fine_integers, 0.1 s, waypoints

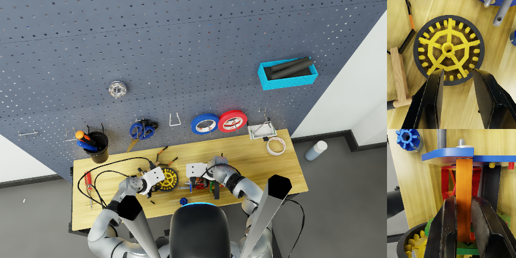R 290 -35 75, -4 34 -94, 100 -2 -5, 14. L 284 133 77, 28 -48 -83, -90 -43 -5, 28. Camera 6 17 1128, 43 -3 -90, -4 -100 1
29049,-3452,7457,-20359,-19887,-3118,1357,28410,13344,7655,23427,-14987,7449,2769

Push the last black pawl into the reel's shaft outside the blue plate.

28740,-3329,7156,-20285,-19903,-2988,0,26840,14651,7579,21596,-19236,5587,2836
